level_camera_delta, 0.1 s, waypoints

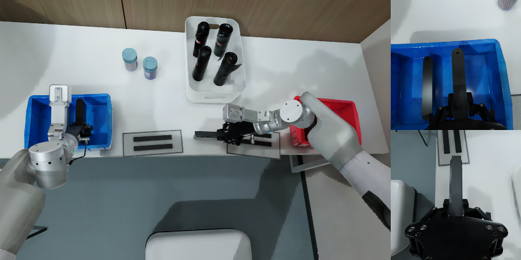R 209 794 238, -60 80 -1, -1 0 100, 21. L -231 773 240, -7 81 59, 99 0 11, 21. Camera 875, 14 94 30, 99 -15 0

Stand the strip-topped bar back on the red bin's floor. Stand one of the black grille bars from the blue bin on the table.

R543482498500519501488 L523473499501512500489
